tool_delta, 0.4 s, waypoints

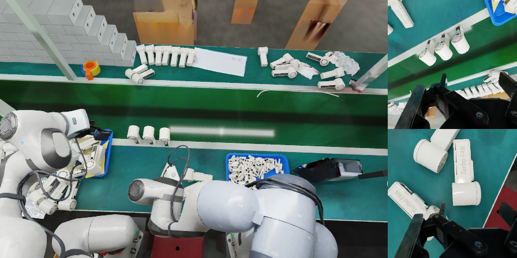R -74 1017 162, 29 95 11, 40 -2 -92, 88. L -353 749 379, 25 87 43, -87 0 50, 85. Camera 1114, 2 89 45, 100 -2 0

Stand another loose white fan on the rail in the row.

R502495502501501498500 L512485474485502476499
